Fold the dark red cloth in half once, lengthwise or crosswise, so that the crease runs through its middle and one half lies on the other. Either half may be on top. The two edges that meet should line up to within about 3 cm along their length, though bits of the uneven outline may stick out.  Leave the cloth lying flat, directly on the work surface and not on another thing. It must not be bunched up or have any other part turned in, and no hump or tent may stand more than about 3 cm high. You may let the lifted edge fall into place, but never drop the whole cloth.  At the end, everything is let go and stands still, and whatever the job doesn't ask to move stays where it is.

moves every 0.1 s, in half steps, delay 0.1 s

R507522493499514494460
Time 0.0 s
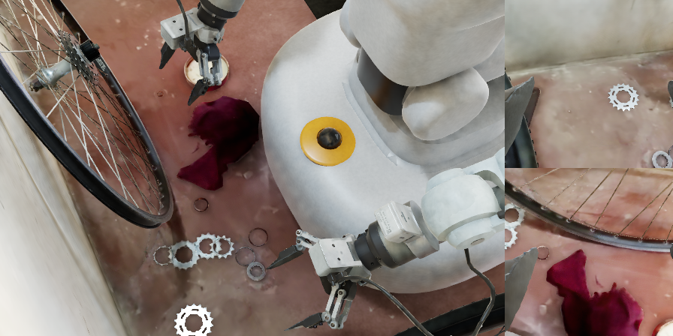C563 R467734408453583470444499583093e538655512 L510732309420555475470501595093e652658352

R514544484500528486460
R521562474498530484460e511570445
R517564474497526488470e489552454
R514560482501520490482
R517562480501522490491
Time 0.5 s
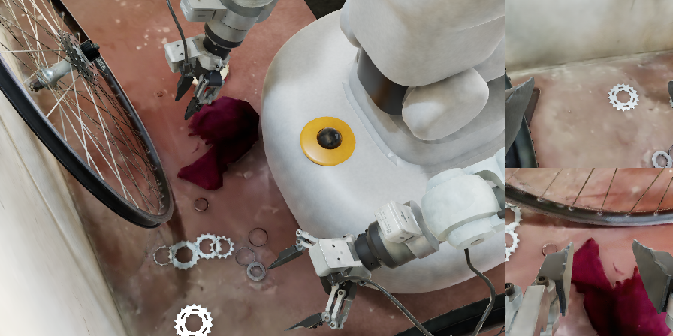C563 R471748403456588480465504594037e541669500 L510732309420555475470501595093e652658352

R517566480499524488500e491540455
R518564482499522488500e478528467
R510562487501520490500
R514568482499522488500
R514564486501522490500
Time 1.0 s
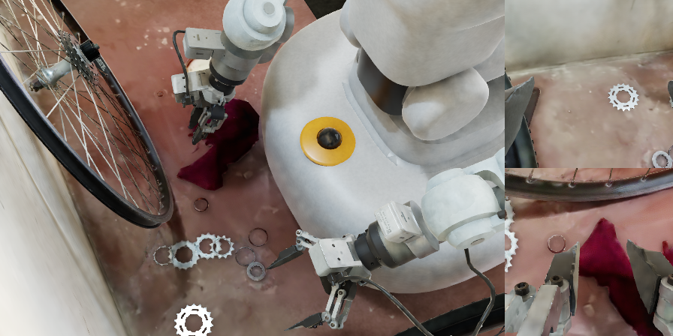C563 R475764399462592488487508599035e542678489 L510732309420555475470501595093e652658352

R513564490501522490500
R513566490499522488500e504526454
R509562491501522490500e499522458
R502538498503512494500
R507532495501508494500
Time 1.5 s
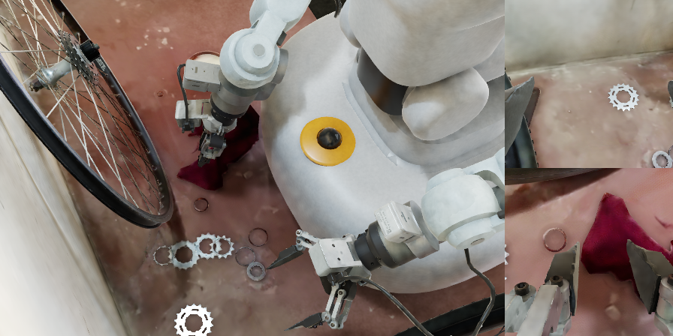C563 R478777396467594494504508600035e544684478 L510732309420555475470501595093e652658352

R502532498500510496500
R502530496499512496500
R502526498499510496500
R500520498500508496500
R500516498500506496500
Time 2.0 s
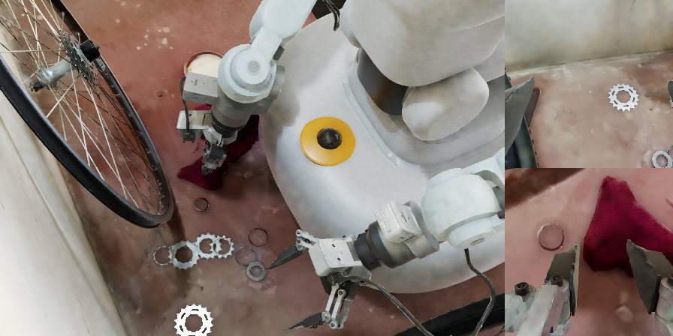C563 R479784395471596496512508599035e545687474 L510732309420555475470501595093e652658352

R498512498
R498512500500504498500e486502500
R500512498e484502500
R500512502502504500500
R502510502
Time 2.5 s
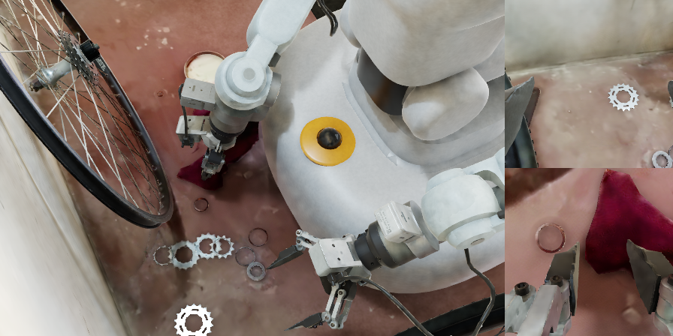C563 R479787395472596497517508598035e543687472 L510732309420555475470501595093e652658352

R500506498
hold
hold
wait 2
R499514490498498498500
R498530480498496498500
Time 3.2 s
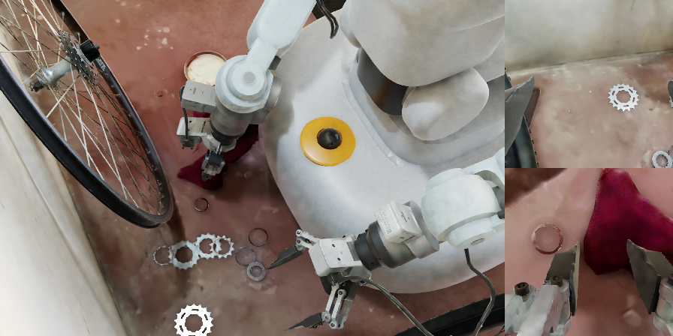C563 R479789394473596497517508598035e542688470 L510732309420555475470501595093e652658352

R498538486
R501538494
R500530502e478502497
R502520502e477500503
R498510504502498500466
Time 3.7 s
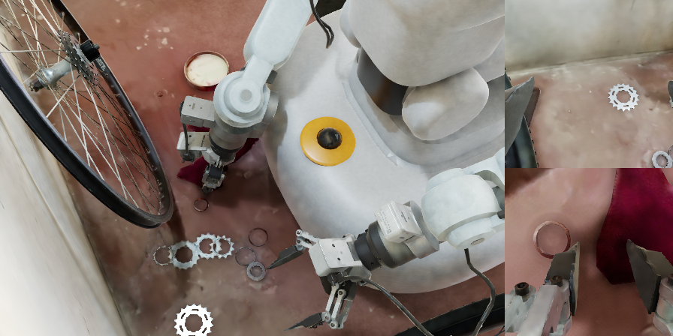C563 R479796391474596496516508598035e539689468 L510732309420555475470501595093e652658352

R498504504500500500466
R498502498498500500476
R501502504500500500491
R501502504500500500491
R501502504502500500491
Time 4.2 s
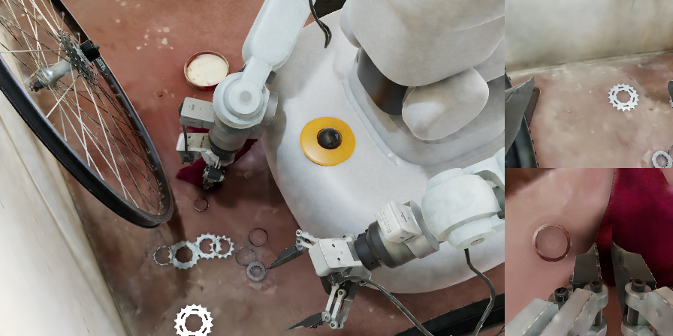C563 R479797391473596496515508598010e538689469 L510732309420555475470501595093e652658352

R501480506500500500491
R503460508
R502438518494500503491
R505426527489500505491
R504452521494500503491
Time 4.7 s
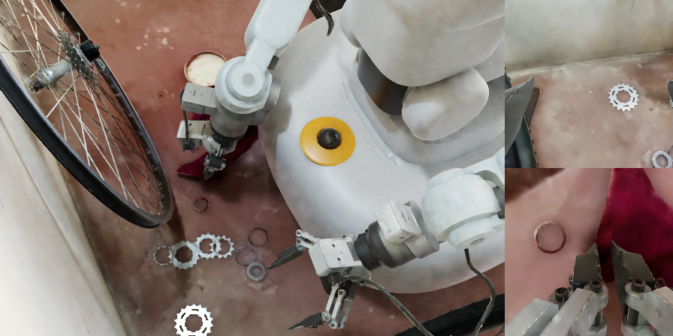C563 R480787396472596493515511598010e540687474 L510732309420555475470501595093e652658352

R500480502
R499496496
hold
hold
hold
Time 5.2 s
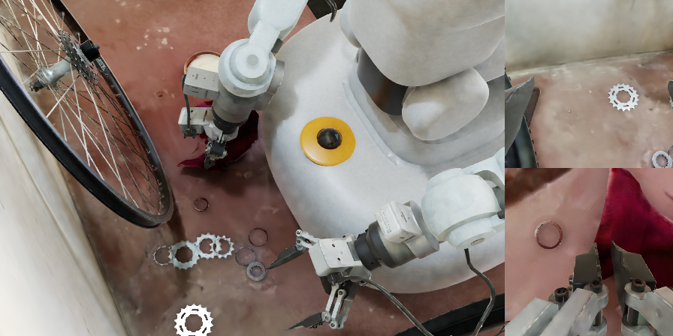C563 R480784396472596492515512598010e541685478 L510732309420555475470501595093e652658352

hold
hold
hold
hold
hold
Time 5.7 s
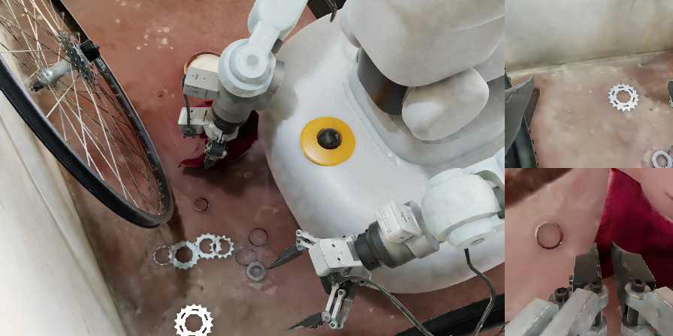C563 R480784396472596492515512598010e542684479 L510732309420555475470501595093e652658352

hold
hold
R505478523494500501491
R509458545489500505491
R510456564489500505491
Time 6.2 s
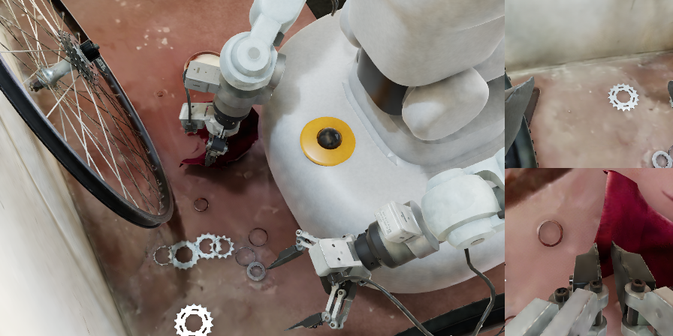C563 R480780401470595489515516597010e543680485 L510732309420555475470501595093e652658352

R517462560487500504491
R513470558489500505491
R519482561490498503491
R518488565487498504491
R521494573490500503491
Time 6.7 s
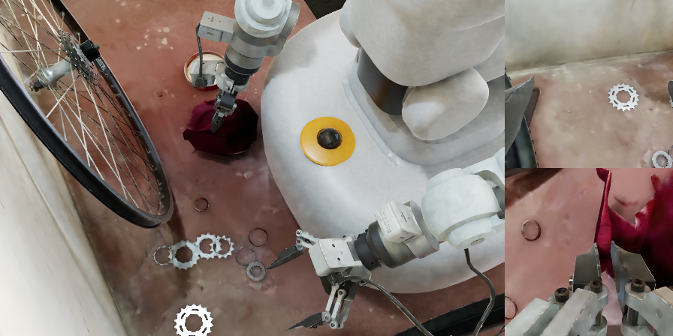C563 R484774415466591477514529595010e547665503 L510732309420555475470501595093e652658352

R525504572490500503491
R524512569492500503491
R527522578492500501491
R523532573492500503491
R523542573494500503491
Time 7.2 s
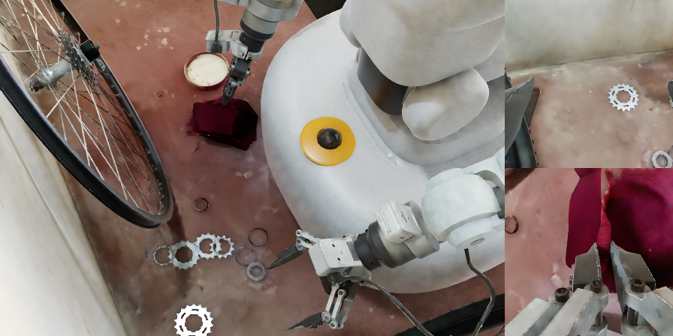C563 R489776431463587467513540591010e550651514 L510732309420555475470501595093e652658352

R524542565494500501491
R519550561496500501491
R517558557496500501491
R513544538
R509538527
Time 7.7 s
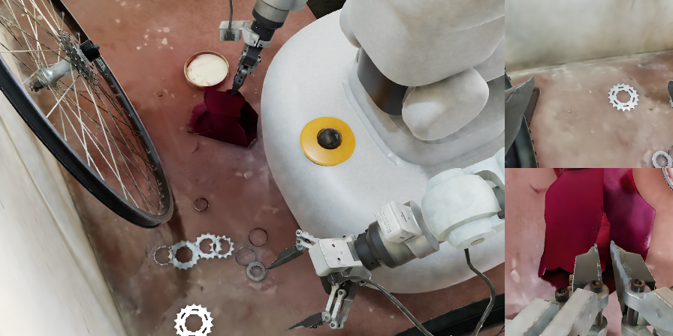C563 R494787444462584462512545588010e552649514 L510732309420555475470501595093e652658352

R504536515
R506528515500500500519
R505516511500500500519
R503498508500500500516
R505486509500500500506
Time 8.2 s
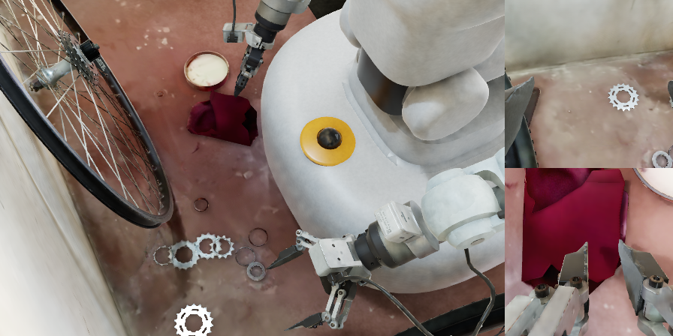C563 R494792446461584462512546588027e552649514 L510732309420555475470501595093e652658352

R501450512504500499507
R496418514508500497506
R488394501515498496505
R487386490521498493500
R490424481511496495500e486456518
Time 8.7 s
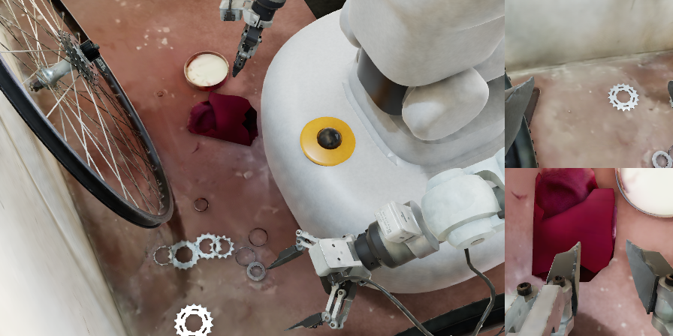C563 R493773451465590474515533593034e549638520 L510732309420555475470501595093e652658352

R498470480e504488502
R506500499
hold
hold
hold
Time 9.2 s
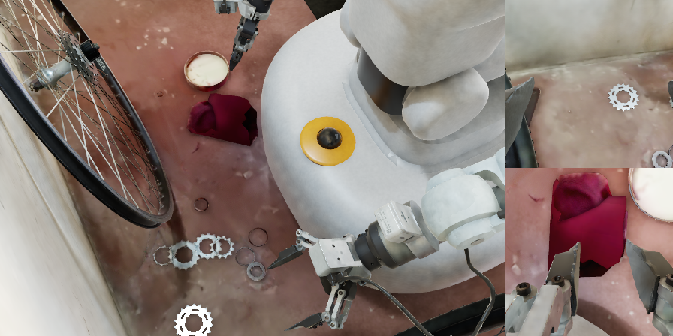C563 R493769449465590473514533593034e548633522 L510732309420555475470501595093e652658352

hold
hold
hold
hold
hold
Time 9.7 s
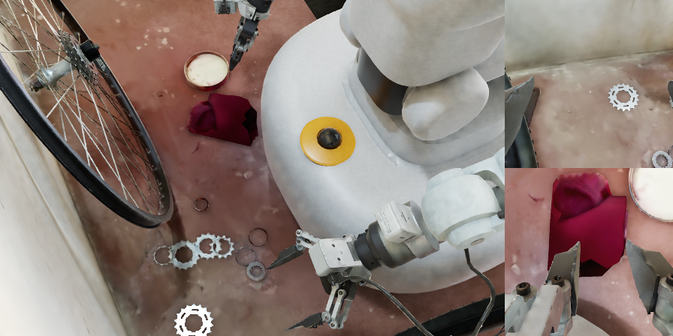C563 R493769449465590473513533593034e548633522 L510732309420555475470501595093e652658352

hold
hold
hold
hold
hold
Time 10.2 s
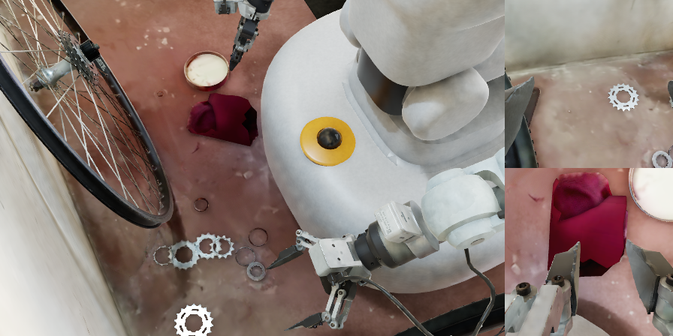C563 R493769449465590473513533594034e548633522 L510732309420555475470501595093e652658352

done
